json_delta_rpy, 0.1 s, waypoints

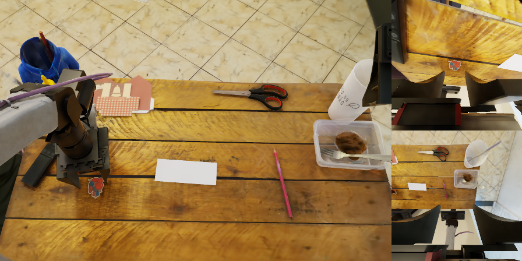R 274 -308 308, 47 1 -88, -1 -100 -1, 87. L 246 215 35, -2 0 -100, 17 -99 0, 55. Camera 12 0 698, 47 -2 -88, -1 -100 1

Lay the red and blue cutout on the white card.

{"left": {"position": {"x": -0.9, "y": 1.1, "z": -12.0}, "rotation": {"roll": -0.2, "pitch": 0.0, "yaw": 0.0}, "grip": 0.57}}
